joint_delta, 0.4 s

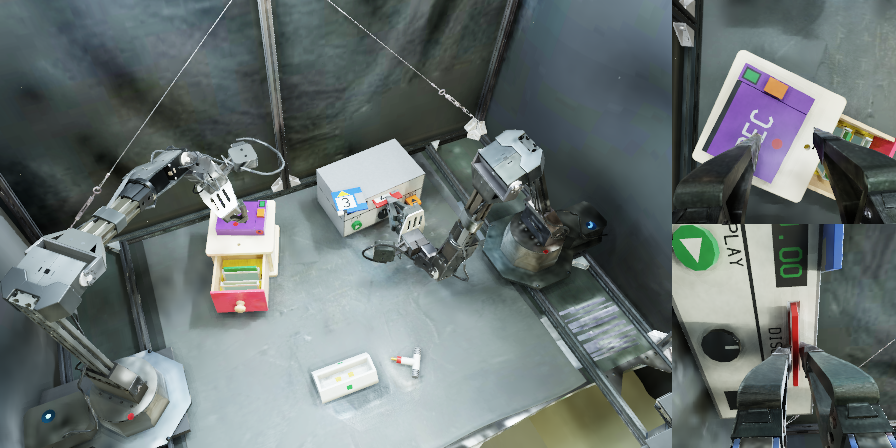R joints 0 27 51 -95 89 78, 215 -198 101, 99 11 0, 0 -1 100, 5. L joints 48 -3 16 -19 58 47, 258 154 185, 4 -44 -90, -99 -12 2, 41. Camera -480 242 1075, 56 -24 -80, -39 -92 0

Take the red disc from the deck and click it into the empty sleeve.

R523500500522505500495 L486517467463545457492
